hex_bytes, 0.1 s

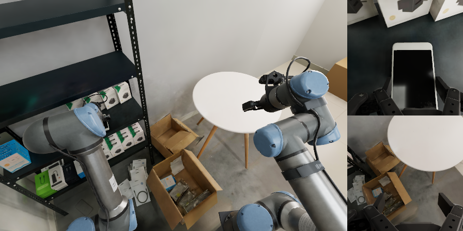R 347 552 515, -2 86 52, 100 0 5, 88. L -515 959 775, -19 88 43, 91 0 41, 73. Camera 1759, -1 75 66, 100 1 0

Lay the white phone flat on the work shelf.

8008008008008008000007EC80082A8008008009FB
